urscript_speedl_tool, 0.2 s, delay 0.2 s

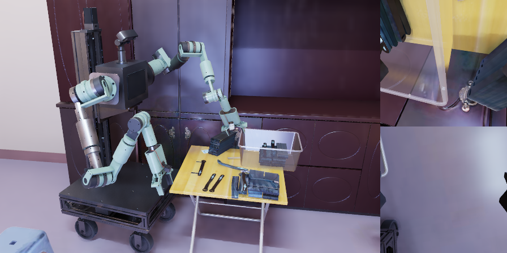R -102 755 1267, 27 96 -9, -36 1 -93, 75. L 279 725 1865, 35 84 40, -93 27 25, 75. Camera 905, 0 34 94, 100 0 0

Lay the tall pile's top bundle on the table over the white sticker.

speedl(in_tool([0.000, 0.000, 0.000, 0.00, 0.00, 0.00]), a=5) # right
rq_move(0) # right
speedl(in_tool([-0.080, 0.152, 0.068, -0.05, -0.09, 0.54]), a=5) # left
rq_move(0) # left
